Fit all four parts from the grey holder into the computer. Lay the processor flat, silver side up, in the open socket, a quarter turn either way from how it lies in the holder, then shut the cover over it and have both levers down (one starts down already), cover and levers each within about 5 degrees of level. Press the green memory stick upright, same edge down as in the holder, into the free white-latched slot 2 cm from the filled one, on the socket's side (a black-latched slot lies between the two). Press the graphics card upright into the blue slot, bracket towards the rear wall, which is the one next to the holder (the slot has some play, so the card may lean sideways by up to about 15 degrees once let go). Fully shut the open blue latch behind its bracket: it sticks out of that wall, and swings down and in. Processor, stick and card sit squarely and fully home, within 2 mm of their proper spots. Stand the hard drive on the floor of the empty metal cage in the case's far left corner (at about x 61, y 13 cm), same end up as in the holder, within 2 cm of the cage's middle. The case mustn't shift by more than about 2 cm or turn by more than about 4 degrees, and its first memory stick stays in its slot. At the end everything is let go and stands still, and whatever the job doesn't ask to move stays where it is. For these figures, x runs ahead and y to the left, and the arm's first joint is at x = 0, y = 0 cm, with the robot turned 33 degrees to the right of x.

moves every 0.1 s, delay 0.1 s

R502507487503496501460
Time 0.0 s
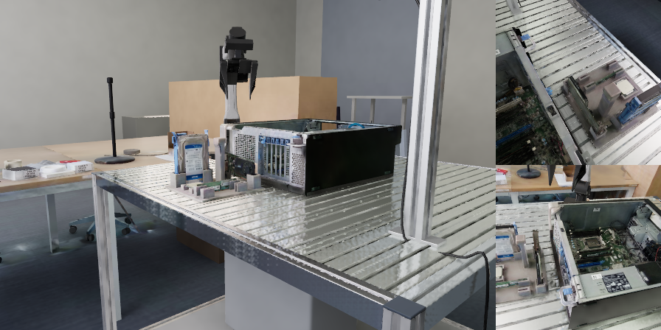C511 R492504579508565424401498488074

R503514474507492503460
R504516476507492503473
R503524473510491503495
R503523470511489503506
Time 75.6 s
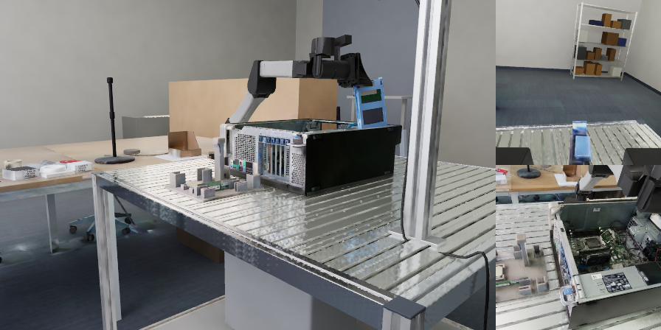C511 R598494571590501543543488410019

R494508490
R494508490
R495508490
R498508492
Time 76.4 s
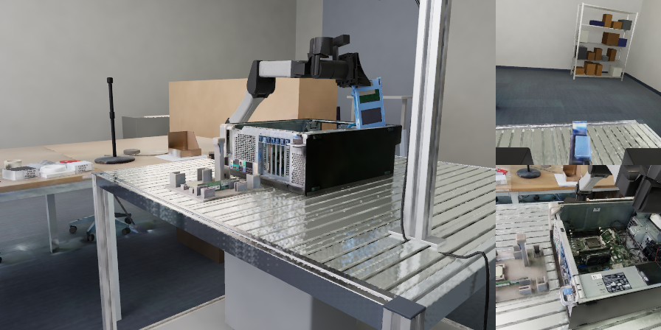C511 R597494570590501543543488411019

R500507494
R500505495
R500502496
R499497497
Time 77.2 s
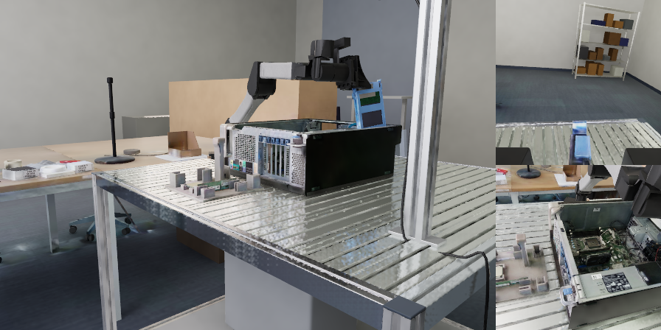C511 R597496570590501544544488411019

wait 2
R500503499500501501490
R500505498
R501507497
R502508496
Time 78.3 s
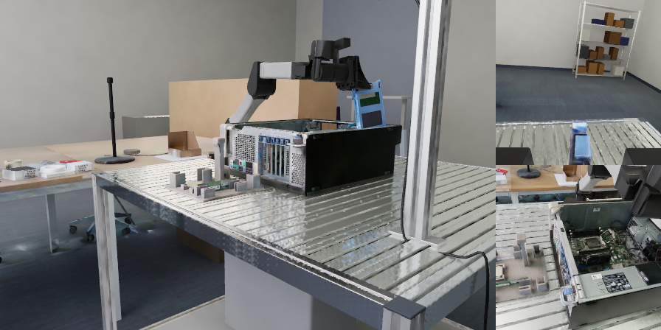C511 R597496570590502544544488411018

R501507497
R501506498
R501506498503501501490
R501506499
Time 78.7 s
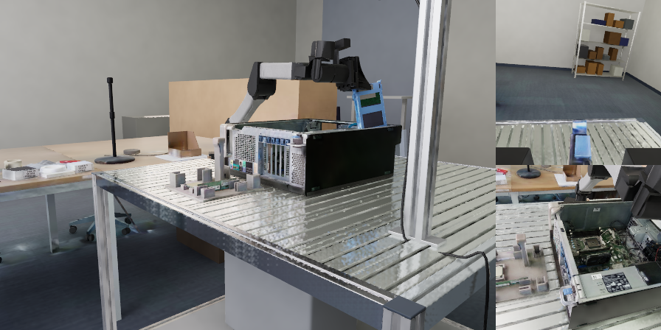C511 R597497569590502544544486411018

R500505500504501502490
R499502501504501502490
R499499502
R499499502
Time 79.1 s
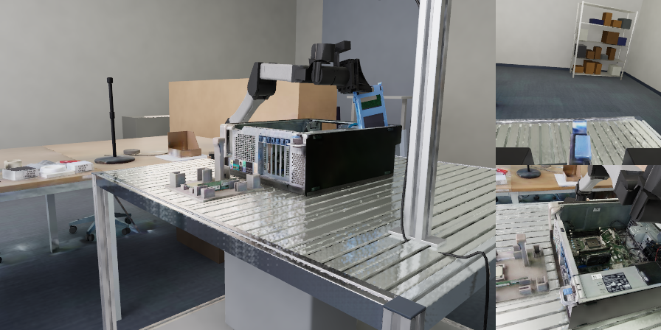C511 R597499568590502543543487411018

R499498502
R499498502
R499498502
R499499502
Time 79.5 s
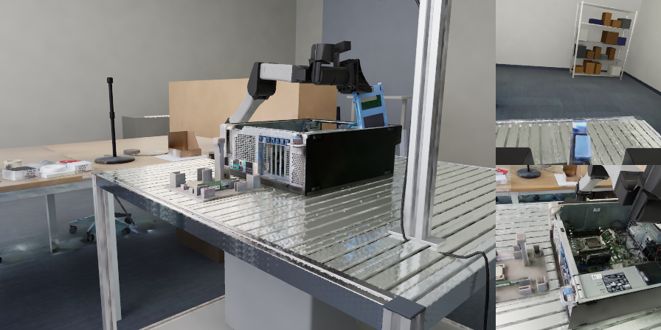C511 R597499568590501543543487410018

R499498502
R499498502
R499498502
R503498505501499501506
R507498508
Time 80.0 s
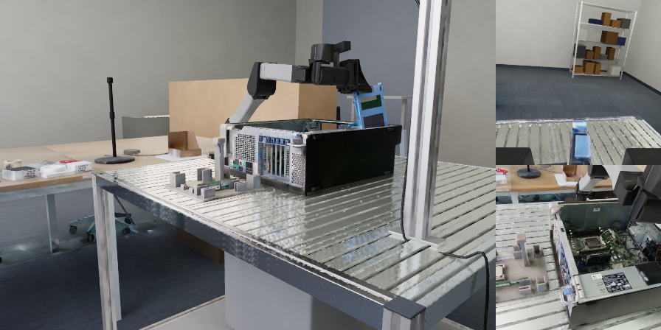C511 R597499568591501542542488410018

R508498509
R510498510
R513498512
R513498511
R514498512
R516498514
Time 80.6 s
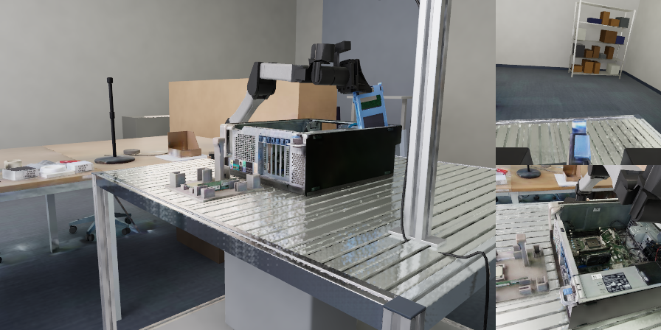C511 R597499568591502542542488410019

R518498515
R517498515
R517498515
R517498515
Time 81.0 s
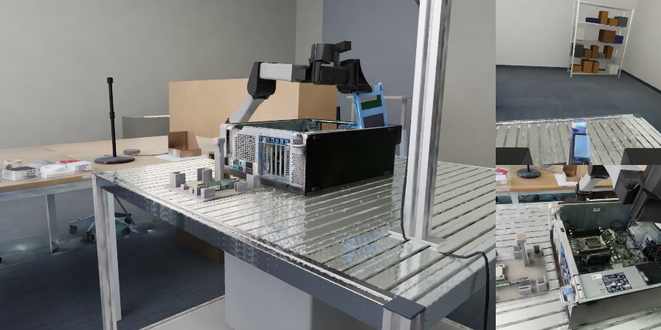C511 R598499568591502541541489409019

R517498515499497499500
R516498515499497499500
R516499516499497499500
R515498516498496499500
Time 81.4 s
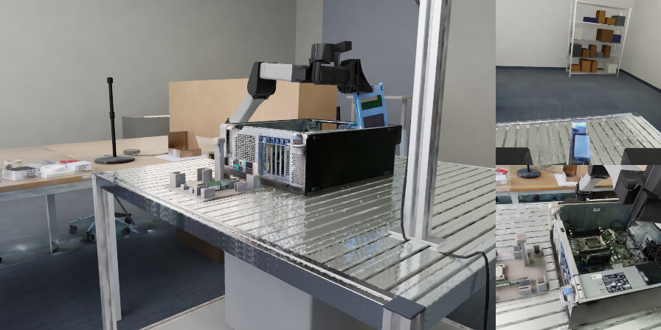C511 R598499568592502539539491409019

R512497516497495499500
R505494511496495498500
R500492507495495497500
R499491506496495497500
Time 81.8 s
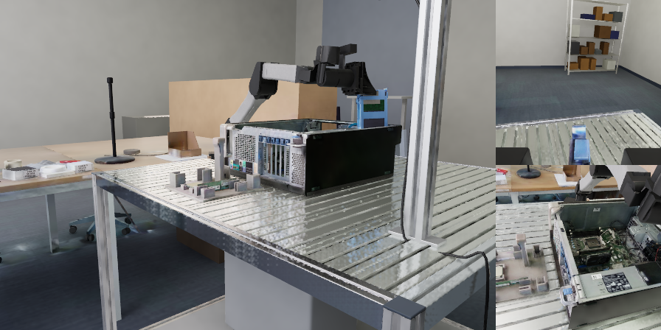C511 R602501570592503538538493408019

R499491505496495497500
R499492505497496497500
R499495503498497498500
hold
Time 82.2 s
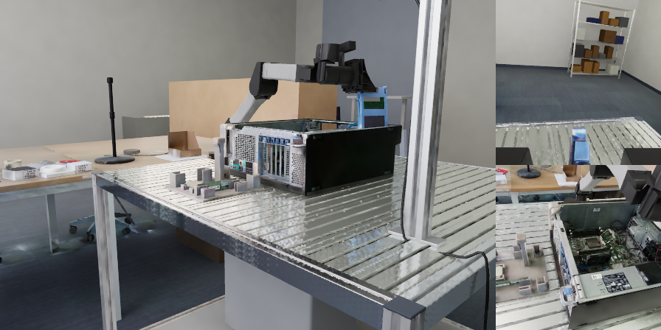C511 R602498571591502542541487410019

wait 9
R498505497502501501500
R496509494
R496512493
R495516492
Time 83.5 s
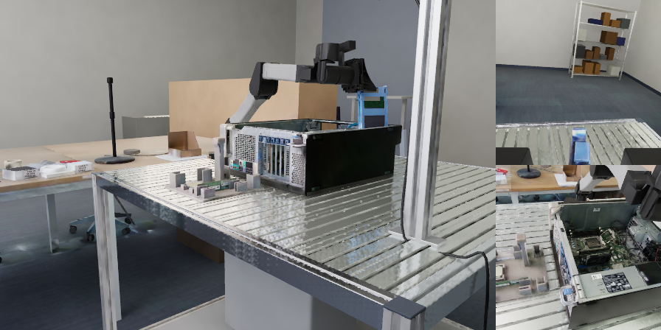C511 R602498571591501542542487410019

R495521491502501502500
R496526489503502503500
R497532487503503503500
R498539485504503503500
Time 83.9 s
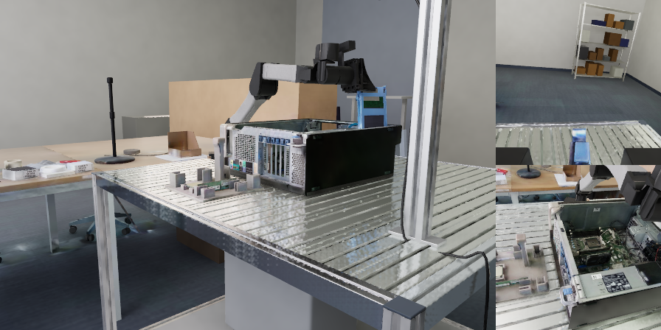C511 R602498572590501544544487411019

R498546484504503504500
R499552483505504505500
R500556482506505505500
R500562481507505506500
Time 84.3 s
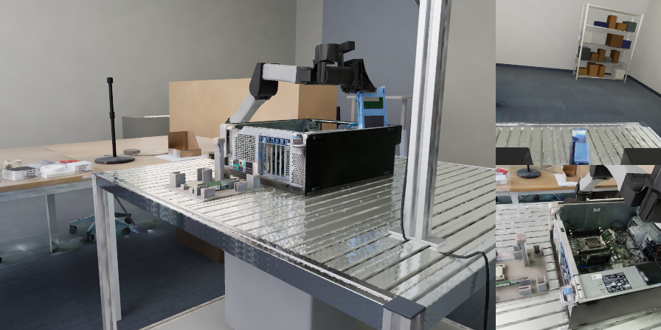C511 R601498572589501546545485412019

R501566481508505507500
R502569480508506507500
R502568480508506507500
R502568480509506507500
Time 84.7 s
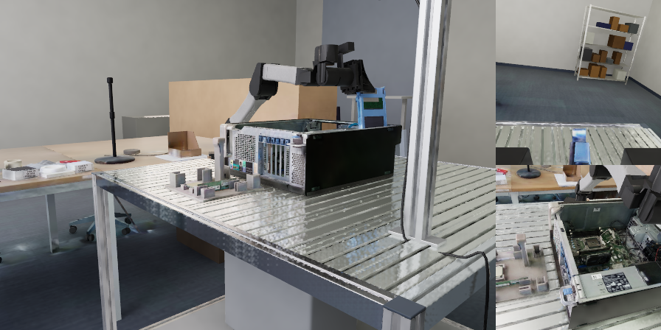C511 R601499572588500547546483413019

R502570479509507508500
R502570479510507508500
R503568479510508508500
R502568479510508508500
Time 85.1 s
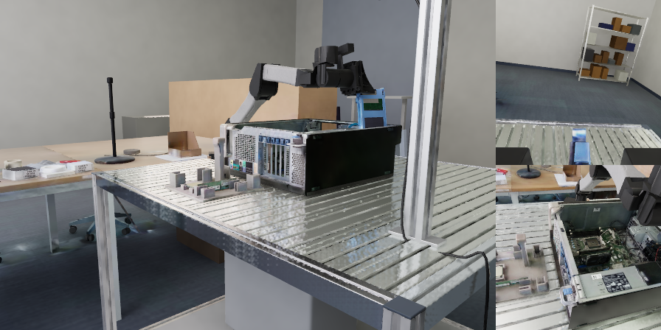C511 R601500572588500548547482414019

R503568479510508508500
R503571479510508509500
R503571478511508509500
R503570478510508508500
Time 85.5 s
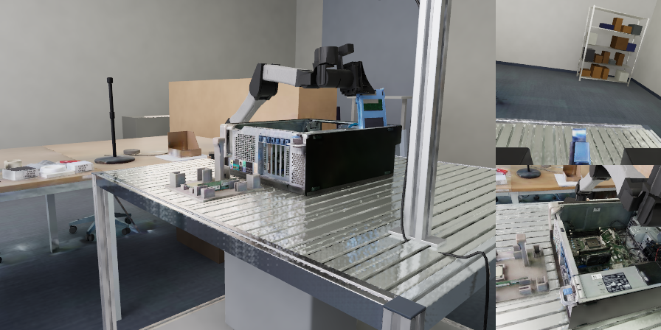C511 R601500572588500548548482414019

R503569478510509508500
R503569478511509509500
R503564480510509508500
R503560480509509508500
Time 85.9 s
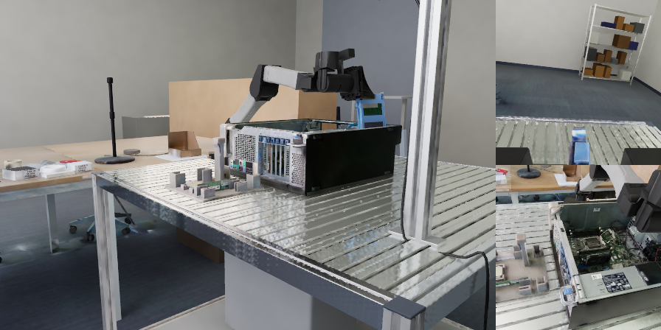C511 R601506572587501549549485414019

R502548483506508506500
R501518486500507501500
R500498489495506498500
R499491490495505497500
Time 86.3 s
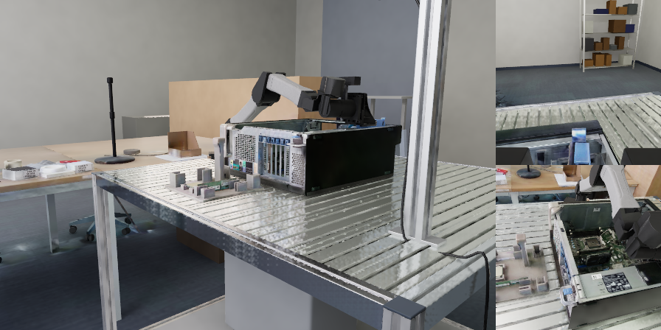C511 R602524569589503546546500411019

R498490491495505498500
R498490491496504498500
R497489491496504498500
R497486491495504497500
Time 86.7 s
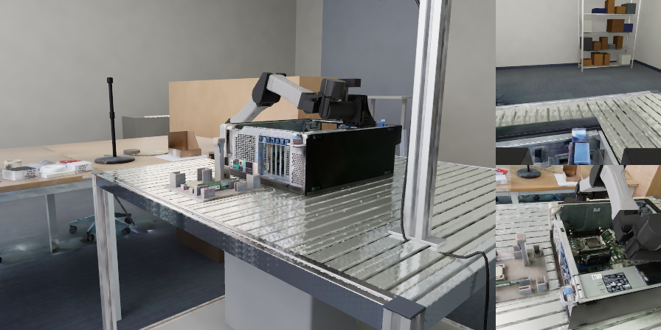C511 R602526569589503545545501411019

R497484492494504497500
R497484492495504497500
R497484492495504497500
R497484492495504498500
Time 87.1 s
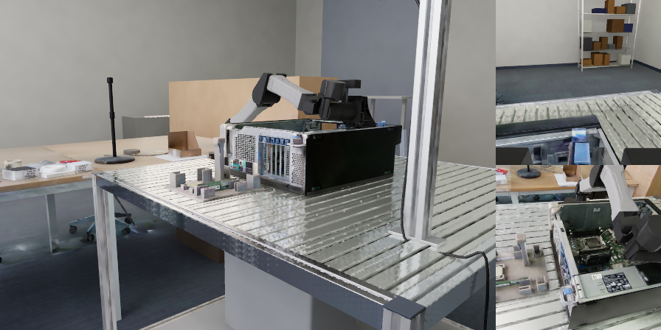C511 R602527569589503545545499411019

R497484493496504498500
R497484495496503498500
R498484497497502498500
R498484497497502498500
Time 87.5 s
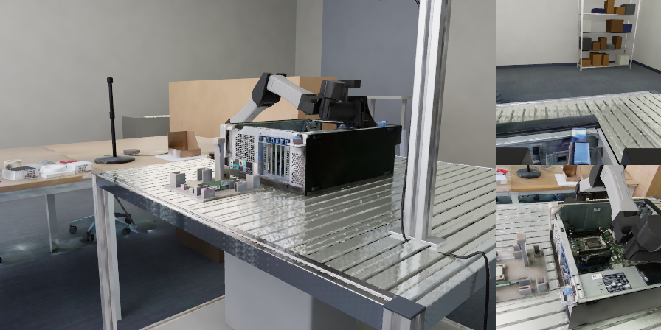C511 R602527569589503545545499411019

R498485497497502498500
R498485497497502498500
R499485497497501498500
R498487498
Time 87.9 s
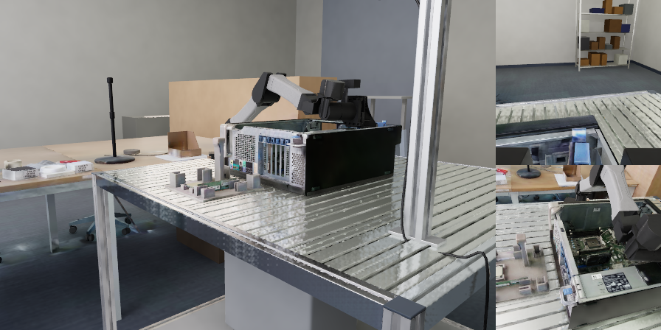C511 R603526569590504544544498410019

R498490499
R498495499
R498499499
R499501498
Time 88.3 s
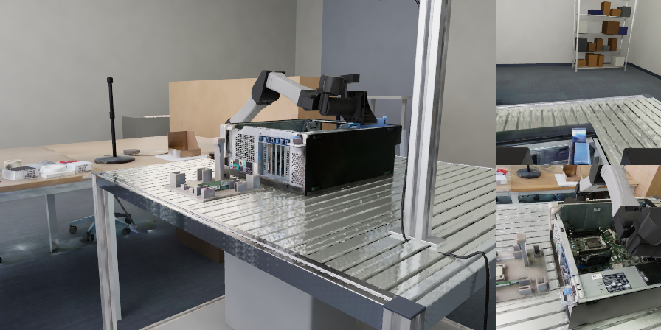C511 R603523568590503543543496410019

R499501498
R499501498
R499501498
R499501498
R499501498
R499503498
R499505498
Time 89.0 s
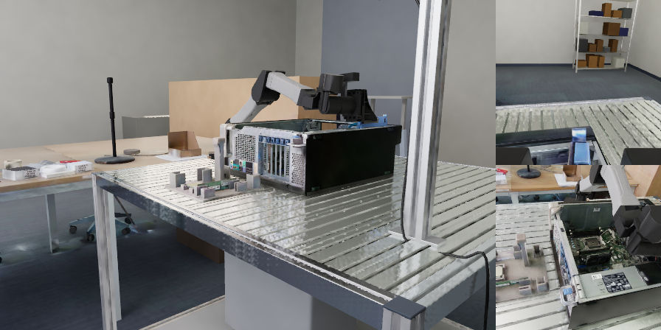C511 R603521568590503543543494410019

R499506498
R499507498
R499506499
R500509498
R500512498502501502500
R500514498
R500514498
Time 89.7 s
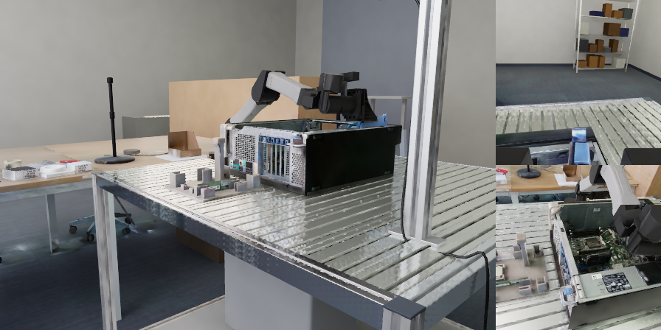C511 R603521568590503543544494410019

R500513498
R500513498
R500513498
R500513498
R500513498
R500513498
R500513498
R500512498
R500512499
R500512499
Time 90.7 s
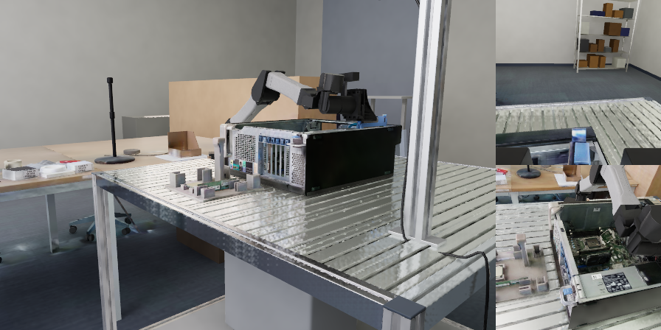C511 R603521569590503544544494410019

R500511499
R500509498
R500506498
R500502499
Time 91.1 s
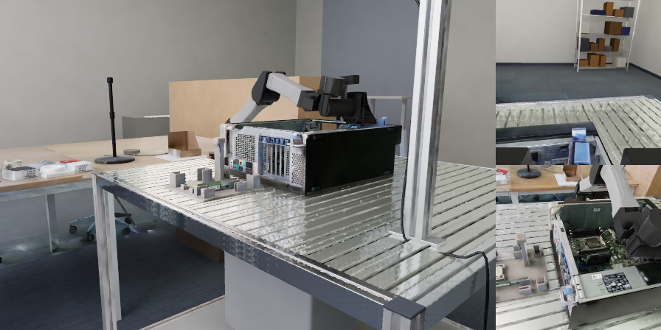C511 R603524569590503544544495410019

hold
hold
hold
R501499501500500500517
R503500503500499500517
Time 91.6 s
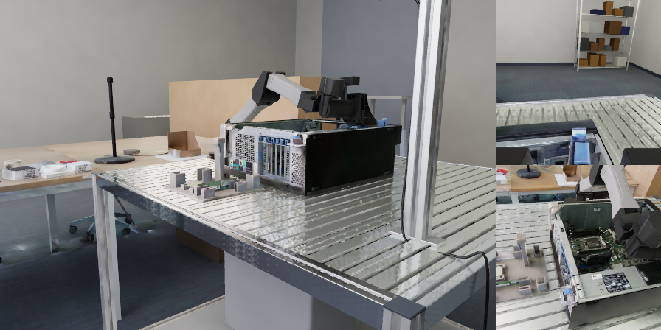C511 R603525568590504543544495410022

R504500505500498500510
R509500513500496500500
R510491517500495500500
R508484518500495500500
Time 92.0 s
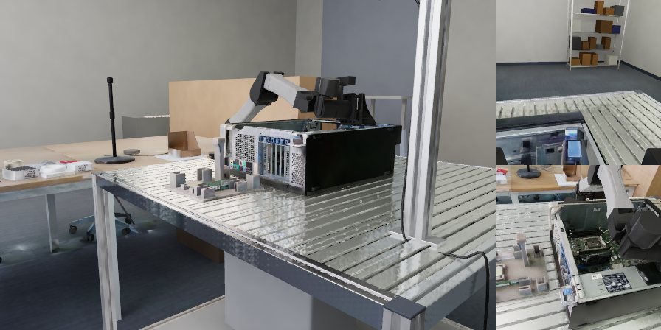C511 R599525564592504539539496408036

R504472523498495498500
R501460527494495495500
R493449531494499497500
R485443534496503499500
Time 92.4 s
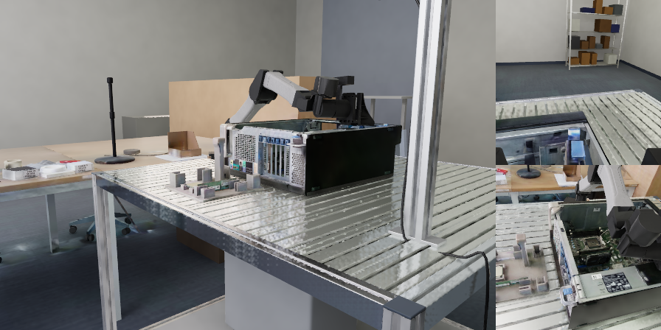C511 R598523565592504538538496408036

R486451527496508503500
R490465520497512507500
R497483514497514511500
R501496512496514514500
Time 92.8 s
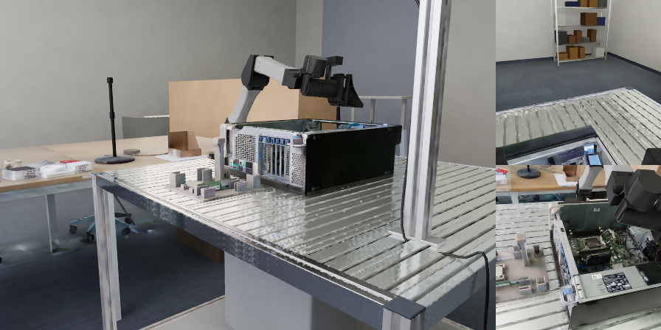C511 R590510570596510527527500404036

R501500510495513516500
R499497509494512517500
R499489508491510516500
R501480508489509515500
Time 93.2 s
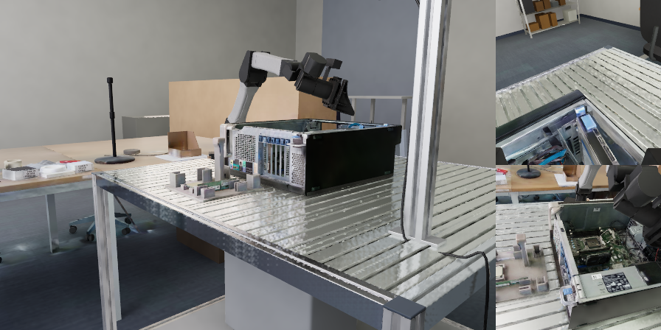C511 R584517569594533511508511401036

R499475509488508515500
R496475510489508516500
R494477509489505512500
R495479507490503508500
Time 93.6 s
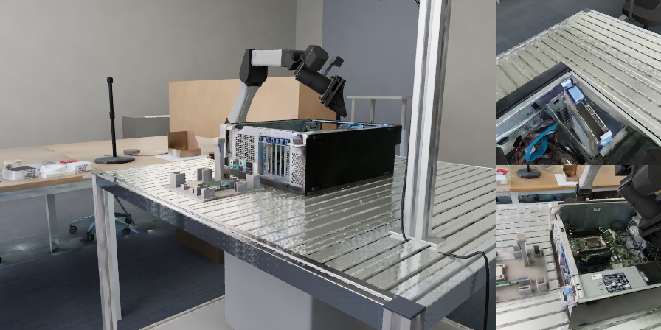C511 R578518569585553499493509401036

R497480508492501505500
R499479509494499503500
R502478511494498501500
R504477511494497500500
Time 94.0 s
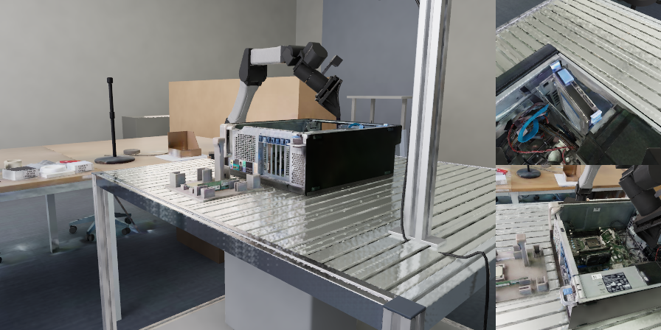C511 R573518568579561493487505401036

R502478511495498500500
R501478511496498500500
R502477511496498499500
R505476511495497498500
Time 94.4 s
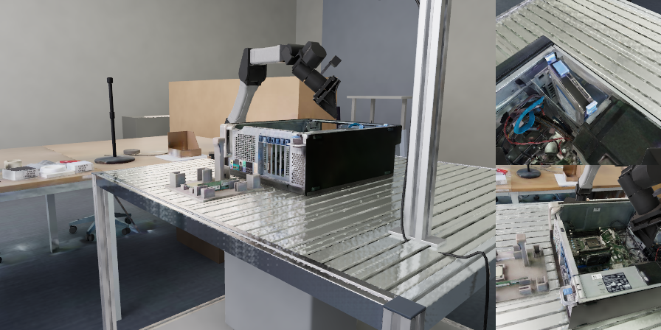C511 R570519567576564491485504401036

R509475513495496497500
R510476514496495497500
R511477515497495497500
R512477514496495496500
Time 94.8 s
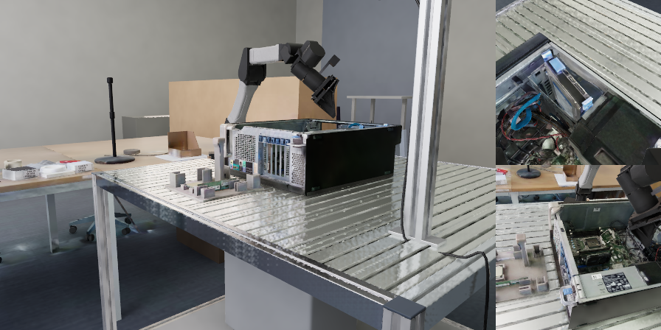C511 R569518567575565489484503401036

R512478513496495496500
R510481512497496497500
R510485510498496497500
R508492510500497498500
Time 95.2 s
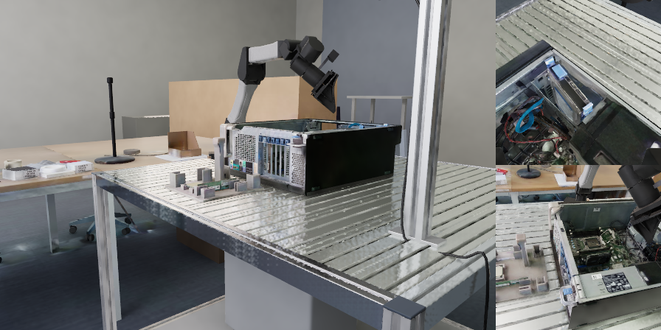C511 R570514567577563488485499401036

R505499507
R502503504
R500504502
R500503501
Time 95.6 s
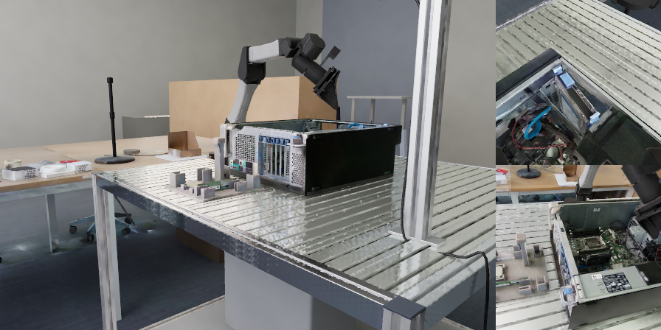C511 R572512569578562489487499401036

R500504501
R500503501
R500503500
R500503500
R500503500
R500503500
R500503500
R500503500
R487504493501503501522
R473505485501506502522
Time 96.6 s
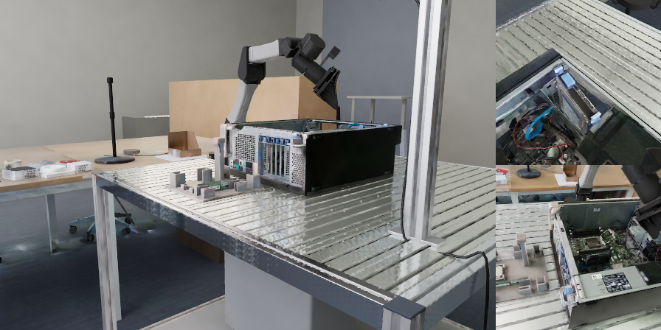C511 R572512569578562490487499401042

R472505485501506502510
R463502480500507502500
R459499479499507502500
R456498479499507502500
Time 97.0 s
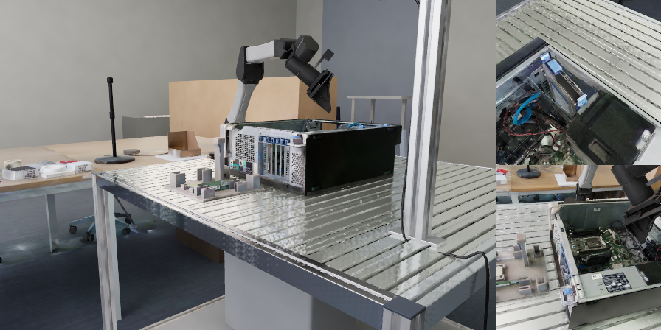C511 R564514565576564487481502402058

R468497485498505501500
R468497485498505501500
R465498485498505501500
R460498483498506502500
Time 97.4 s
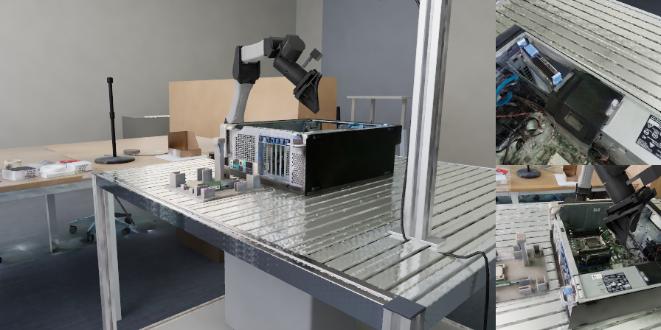C511 R553514560574565482474502403058

R467498486498505501500
R466498486498505501500
R464498486498505501500
R459499484498506502500
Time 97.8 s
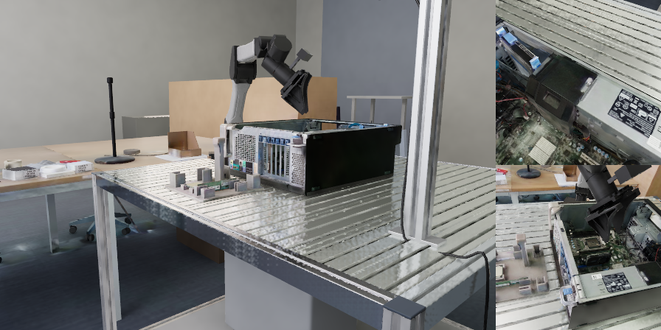C511 R543515555571566478468503405058

R467498486498505501500
R466498486497505501500
R464498485497505501500
R459499484498506502500
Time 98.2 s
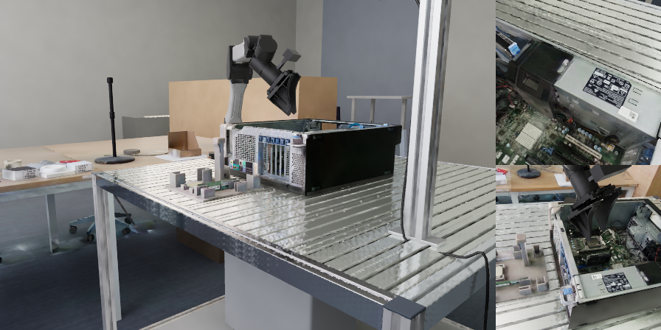C511 R532516551569567473462502408058

R467499486498505501500
R466498483496505501500
R464499481496505501500
R460500480497506502500
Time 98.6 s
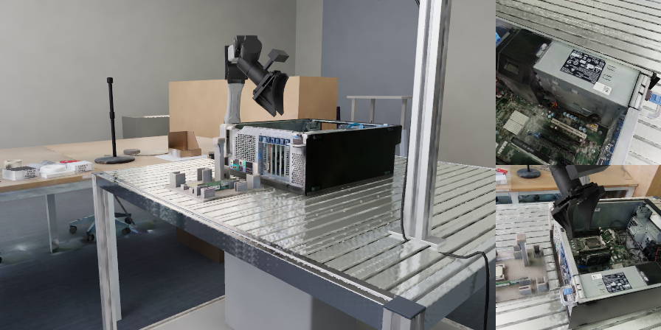C511 R522516548567568469456502410058

R467500482497505501500
R466506481498505502500
R464512481499505502500
R458513479499506502500
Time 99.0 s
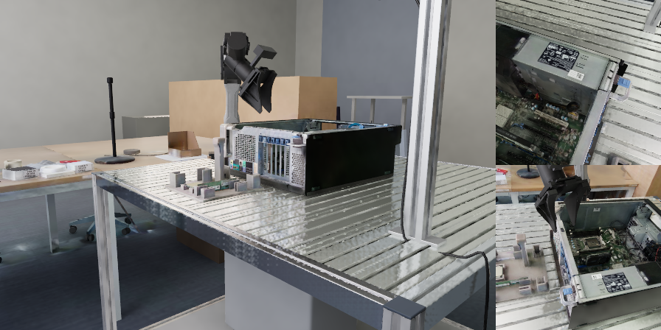C511 R511514545564567463450500413058

R466513482500505501500
R465513482500506501500
R463513482500506501500
R458514481499506502500
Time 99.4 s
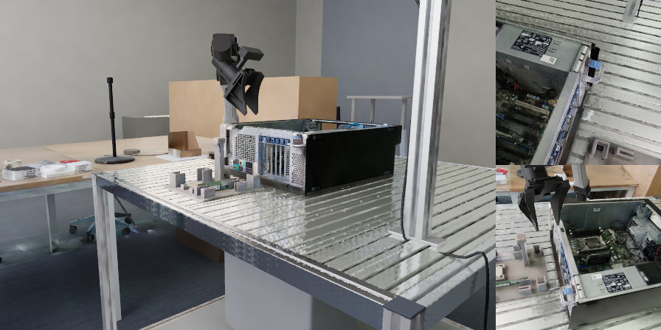C511 R501515541561568458444499417058

R465513484500505502500
R464515485500505502500
R461515484499506502500
R456517482499507502500
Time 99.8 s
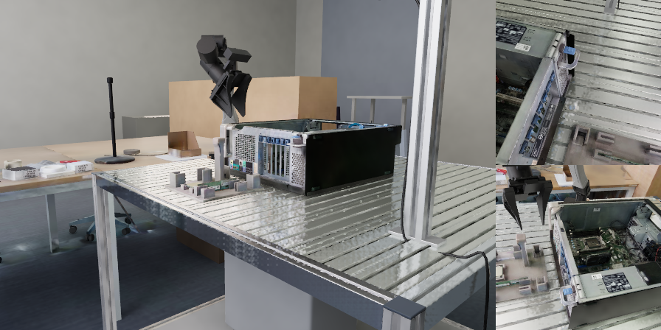C511 R490517538557568454439498421058

R464515484499506502500
R463518483499506502500
R461520483499506502500
R456523481500507502500
